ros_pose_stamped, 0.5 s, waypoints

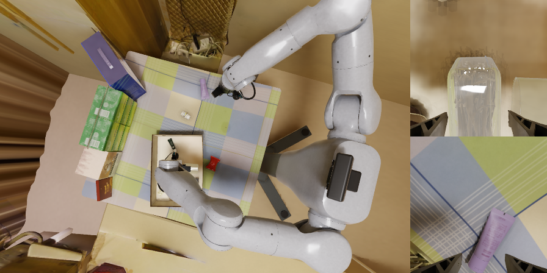R 390 -252 194, 17 -1 -99, 59 80 10, 26. L 493 152 51, -1 0 -100, -97 -25 1, 38. Camera 384 30 1134, 2 -6 -100, -96 -28 0
right_pose: {position: {x: 0.3898, y: -0.2515, z: 0.1942}, orientation: {x: 0.316, y: 0.945, z: 0.024, w: 0.082}}
right_gripper: {position: 0.0264}
left_pose: {position: {x: 0.4930, y: 0.1516, z: 0.0510}, orientation: {x: 0.791, y: -0.612, z: -0.002, w: 0.002}}
left_gripper: {position: 0.0385}

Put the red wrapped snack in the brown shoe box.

right_pose: {position: {x: 0.3898, y: -0.2515, z: 0.1943}, orientation: {x: 0.316, y: 0.945, z: 0.025, w: 0.082}}
right_gripper: {position: 0.0274}
left_pose: {position: {x: 0.4460, y: 0.1248, z: 0.1540}, orientation: {x: 0.716, y: -0.692, z: -0.008, w: -0.094}}
left_gripper: {position: 0.0395}
